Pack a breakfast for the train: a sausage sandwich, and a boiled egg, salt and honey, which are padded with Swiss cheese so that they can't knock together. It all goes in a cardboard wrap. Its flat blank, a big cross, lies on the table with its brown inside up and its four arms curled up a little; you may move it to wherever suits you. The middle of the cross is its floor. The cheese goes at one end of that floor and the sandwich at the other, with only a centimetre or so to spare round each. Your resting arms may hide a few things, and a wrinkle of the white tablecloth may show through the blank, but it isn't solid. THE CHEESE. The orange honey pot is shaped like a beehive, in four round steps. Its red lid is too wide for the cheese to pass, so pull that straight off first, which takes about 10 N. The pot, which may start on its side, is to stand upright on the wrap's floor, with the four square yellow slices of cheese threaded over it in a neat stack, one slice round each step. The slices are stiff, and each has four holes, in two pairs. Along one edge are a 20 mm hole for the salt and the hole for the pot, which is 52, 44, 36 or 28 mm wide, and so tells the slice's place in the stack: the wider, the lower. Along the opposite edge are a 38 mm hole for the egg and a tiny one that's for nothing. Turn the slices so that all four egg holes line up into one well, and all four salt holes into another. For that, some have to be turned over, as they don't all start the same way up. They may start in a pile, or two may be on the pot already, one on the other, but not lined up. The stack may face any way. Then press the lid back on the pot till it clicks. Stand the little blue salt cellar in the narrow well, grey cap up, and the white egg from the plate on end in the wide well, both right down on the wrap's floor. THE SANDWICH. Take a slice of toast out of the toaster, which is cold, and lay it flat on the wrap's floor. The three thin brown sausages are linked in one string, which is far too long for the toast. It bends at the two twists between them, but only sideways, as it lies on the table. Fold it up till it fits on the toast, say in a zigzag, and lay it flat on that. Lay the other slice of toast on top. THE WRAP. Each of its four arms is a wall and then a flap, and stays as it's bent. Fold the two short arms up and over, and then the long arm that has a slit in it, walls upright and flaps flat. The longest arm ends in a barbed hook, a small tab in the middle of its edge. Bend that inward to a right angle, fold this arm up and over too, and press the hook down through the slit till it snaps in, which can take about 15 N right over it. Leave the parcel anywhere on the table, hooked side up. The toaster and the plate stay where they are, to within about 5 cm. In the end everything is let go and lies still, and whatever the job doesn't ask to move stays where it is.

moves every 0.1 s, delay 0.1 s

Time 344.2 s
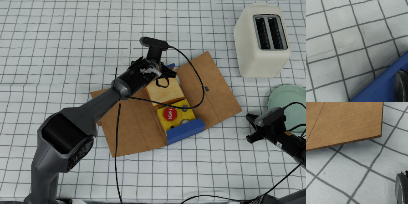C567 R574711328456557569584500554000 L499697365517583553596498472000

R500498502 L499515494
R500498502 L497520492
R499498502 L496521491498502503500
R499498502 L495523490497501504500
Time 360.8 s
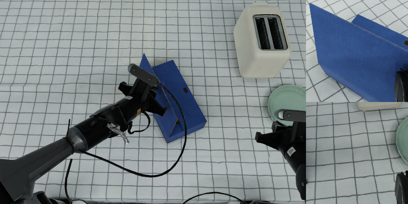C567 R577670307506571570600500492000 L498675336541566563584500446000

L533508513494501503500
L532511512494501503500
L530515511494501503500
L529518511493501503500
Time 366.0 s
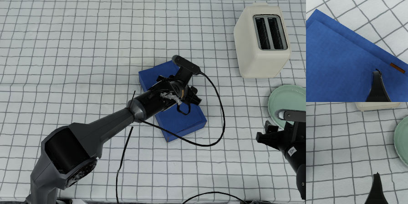C567 R578670307507571570600499492059 L517689343532582548584500445059

R497500500500500501510 L420484470495496505511
R497500500 L415489467496495504500
R498500500 L414489466497494503500
L414488466499492501500
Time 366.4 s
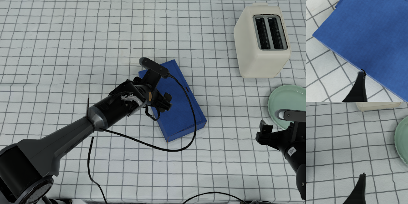C567 R577670307506571570600500491069 L493683335526585545586501449070

L415488467500491500500
R498500500 L415489467502488498500
R498500500 L415489466504486497500
L416489466507482496500
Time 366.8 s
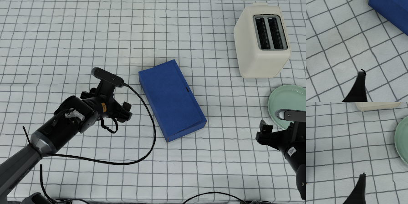C567 R577670307506571570600500491069 L465678325521585549591501459070

L416489466509479496500
L417489466511475497500
L418489467513472498500
L432492471511473499500
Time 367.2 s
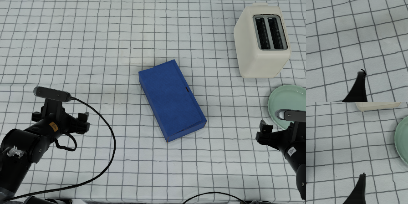C567 R577670307506571570600500491069 L436673314511578562599499484070

L444494476509476500500
L469497486505486500500
L486500493502493500500
L497503497
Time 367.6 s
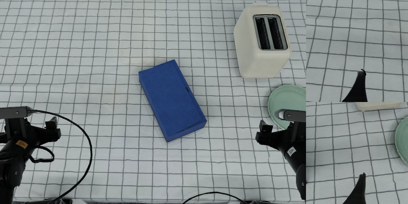C567 R577670307506571570600500492069 L419670308495570571600499508070

L499503497
L499503498
L499503498
L499503498
L499503498
L499503498
L499503498
L500503498
L500503498
L500503498
L499503498
L499503498
L499503498
L500503498
L500503498
L500502499
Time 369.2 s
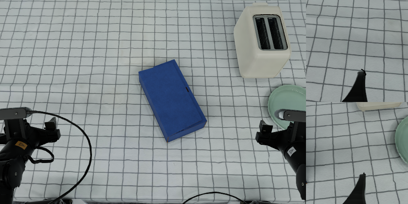C567 R577670307506571570600500492069 L419670308494570571600499509070

hold
hold
hold
hold
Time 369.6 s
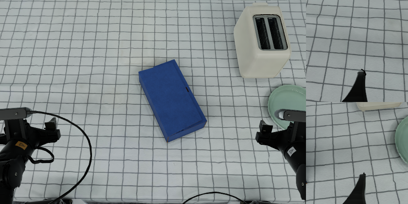C567 R577670307506571570600500492069 L419670307494570571600499509070

done
